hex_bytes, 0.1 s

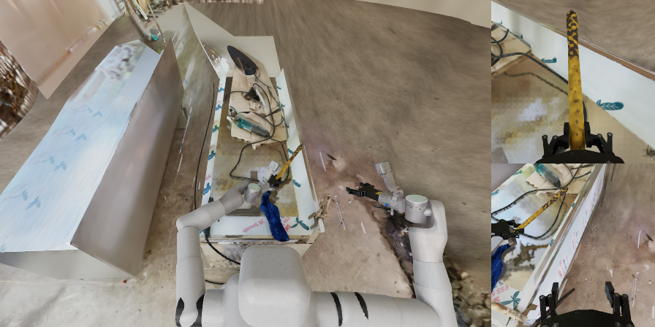R 513 803 515, -32 60 73, 93 4 38, 70. L 194 973 683, 60 43 67, 75 -1 -66, 22. Camera 1051, 1 78 63, 100 -1 0

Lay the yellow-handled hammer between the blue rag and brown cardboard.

8008008008008008000007E77C581A8F677D740FFF
